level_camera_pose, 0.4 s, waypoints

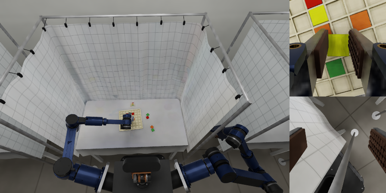R 481 1034 371, -2 96 28, 77 20 -61, 63. L -141 1280 594, -5 93 36, 97 12 -19, 22. Camera 1337, 0 83 55, 100 0 0
R620759343498596528577520439063 L465820398495593536597512481022

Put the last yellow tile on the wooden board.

L460823397494588546600506503011
